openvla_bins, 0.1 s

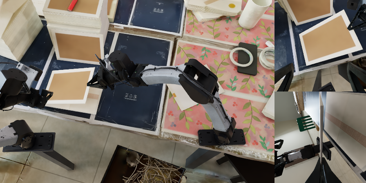R -199 -32 1011, -92 27 29, 38 43 82, 2. L -365 -9 886, 25 -19 95, 91 39 -17, 94. Camera 1026, 1 -43 -90

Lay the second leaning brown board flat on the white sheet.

128 128 128 128 128 128 0 128 128 128 128 128 128 248
